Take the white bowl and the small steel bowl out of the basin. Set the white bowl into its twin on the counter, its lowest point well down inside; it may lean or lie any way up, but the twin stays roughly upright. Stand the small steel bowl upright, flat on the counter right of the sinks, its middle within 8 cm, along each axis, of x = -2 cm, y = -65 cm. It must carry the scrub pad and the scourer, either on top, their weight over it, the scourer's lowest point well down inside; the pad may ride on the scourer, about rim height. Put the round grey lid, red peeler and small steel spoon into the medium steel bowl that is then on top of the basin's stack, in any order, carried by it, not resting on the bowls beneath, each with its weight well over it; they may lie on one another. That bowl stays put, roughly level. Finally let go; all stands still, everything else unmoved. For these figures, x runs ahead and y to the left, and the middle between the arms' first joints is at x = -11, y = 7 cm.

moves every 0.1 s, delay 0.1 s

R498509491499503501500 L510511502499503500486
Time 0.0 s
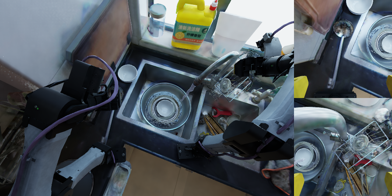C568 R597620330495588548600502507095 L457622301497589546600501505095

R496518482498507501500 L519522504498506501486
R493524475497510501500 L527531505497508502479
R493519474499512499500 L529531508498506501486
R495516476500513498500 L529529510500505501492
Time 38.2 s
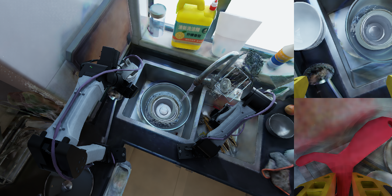C568 R619734315546575547571500429018 L475653329528591530574499432094

hold
R495489495499499504500
R490477490499498509500
R482462483500497513500
R474459478500496517500
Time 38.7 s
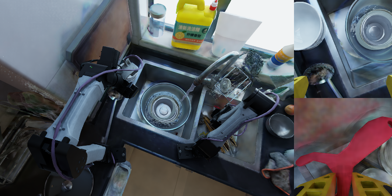C568 R619727314546575547570501429018 L475653329528591530574499432094

R461461472500494518500
R450466469500493520500
R442468470500492519500
R437470472500491518500
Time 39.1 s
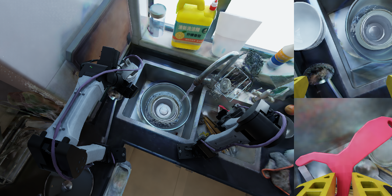C568 R614707307541575552571509430018 L475653329528591530574499432094

R428475481496488516500
R420483487491487516500
R420498493487486515500
R427510491484489514500
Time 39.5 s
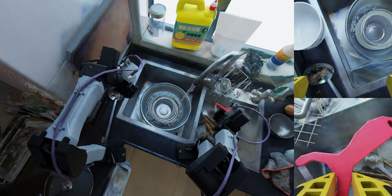C568 R599690306534570563580513442018 L475653329528591530574499432094

R442512490482493510500
R464509489485498507500
R472502496490498501500
R473497503494497497500
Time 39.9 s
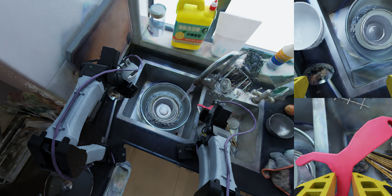C568 R579692306520579558588511454018 L475653329528591530574499432094

R467494510496493494500
R468495513497493493500
R471496515499495491500
R474498515500496491500
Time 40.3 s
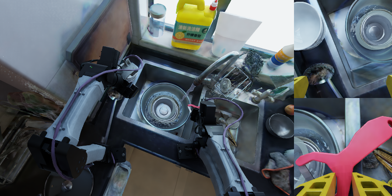C568 R566692308515581557595504469018 L475653329528591530574499432094

R474501518502496492500
R474502522504496492500
R469505524504494493500
R478500522506497495500
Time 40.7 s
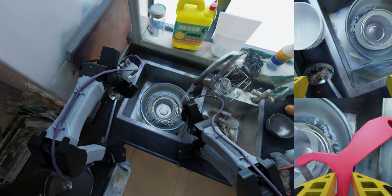C568 R556697309516582555598493482018 L475653329528591530574499432094

R477504522506498498500
R474509521505497498500
R467517520503494497500
R474512518503496498500
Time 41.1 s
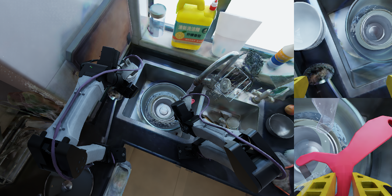C568 R548702312516582556599488490018 L475653329528591530574499432094

R475511519505496499500
R473515520505496499500
R468525518502494498500
R476519514502496499500
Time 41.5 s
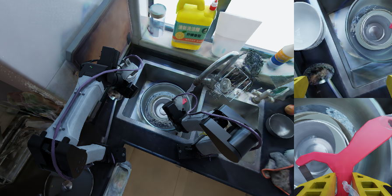C568 R541709315514582556599484499018 L475653329528591530574499432094

R477520515504497500500
R478524514504497500500
R477531511502496498500
R483522509502497499500
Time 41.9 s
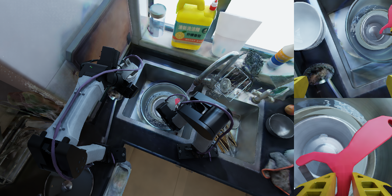C568 R533717317512582556598483505018 L475653329528591530574499432094

R488517509503499500500
R493517507
R496522503501500498500
R498521501
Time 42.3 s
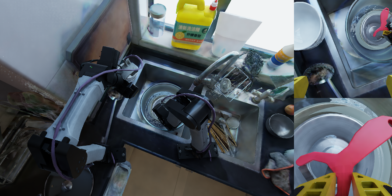C568 R529723319509581558598483507018 L475653329528591530574499432094

R498516501
R499513502
R500513501
R502514499
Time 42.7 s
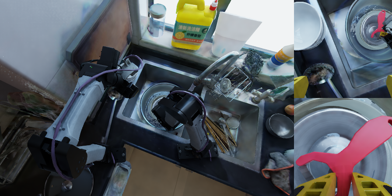C568 R528727320509581559598484508018 L475653329528591530574499432094

R503515498
R504514498
R504512498
R504509498500500498514
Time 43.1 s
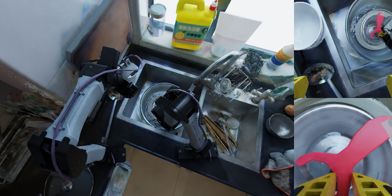C568 R528730320509580559598484508018 L475653329528591530574499432094

R504507498500500497511
R504507497499501497506
R506508495498501496500
R507508494498501496500
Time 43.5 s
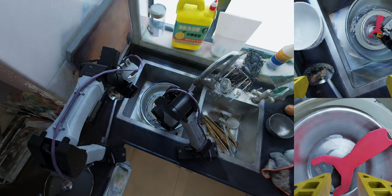C568 R527730321507580560599485507030 L475653329528591530574499432094

R506507494498500496500
R504504496498500497500
R502502498
R502501499
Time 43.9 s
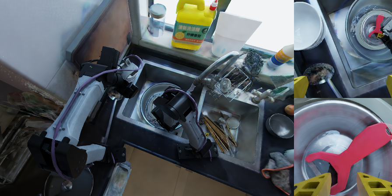C568 R529731320510580559598482508029 L475653329528591530574499432094

R501501499
hold
hold
hold
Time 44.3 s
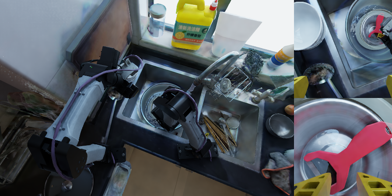C568 R529732319511580559598481508029 L475653329528591530574499432094

hold
R500486500
R500472500
R508454497500507503500
R514444494500513505500
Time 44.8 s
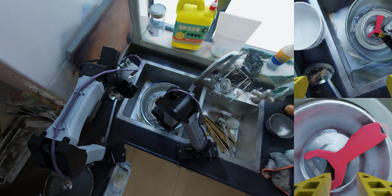C568 R529728319511581558598481507029 L475653329528591530574499432094

R527448486497520506500
R537456478494524505500
R545464472492527504512
R546468468492528504512
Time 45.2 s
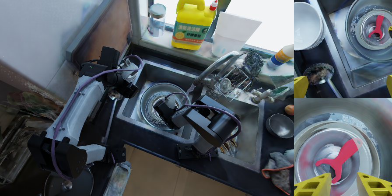C568 R532708319512580559599492491032 L475653329528591530574499432094

R545470467492528505508
R545471467493528506500
R544472468494528507500
R540472469496527509500
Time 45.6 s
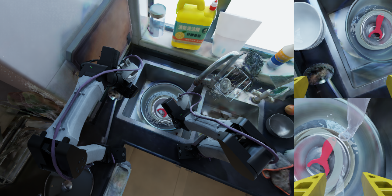C568 R545697313521582553593499464041 L475653329528591530574499432094

R536476471497526511513
R533478473499525512513
R530485475499524513507
R528490477499523514500
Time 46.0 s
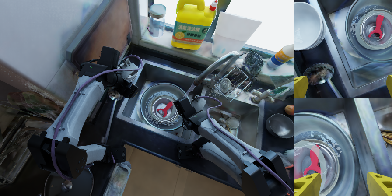C568 R557688307527584547580508440053 L475653329528591530574499432094

R526496481499522516514
R523499484499521517514
R520503487499519518508
R517506489499517518500
